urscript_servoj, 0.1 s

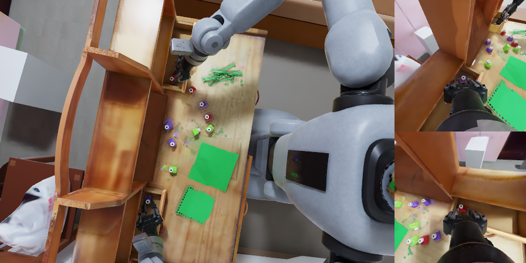R joints -30 19 -34 113 102 -38 31, 434 -266 33, 39 21 -90, 19 -97 -14, 33. L joints 9 -23 57 -93 -47 24 33, 482 214 26, 25 -51 -82, -90 -45 0, 25. Camera 321 -28 992, 0 -4 -100, -99 -11 0
servoj([-0.5309, 0.3311, -0.5944, 1.9662, 1.7829, -0.6693, 0.5494]) # right
rq_move(174) # right
servoj([0.1522, -0.3993, 0.9953, -1.6221, -0.8143, 0.4234, 0.5697]) # left
rq_move(192) # left

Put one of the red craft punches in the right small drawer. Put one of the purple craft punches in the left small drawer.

servoj([-0.5226, 0.3086, -0.5867, 1.9941, 1.8035, -0.6719, 0.5597]) # right
rq_move(140) # right
servoj([0.1406, -0.3914, 0.9924, -1.6348, -0.8169, 0.4360, 0.5765]) # left
rq_move(158) # left
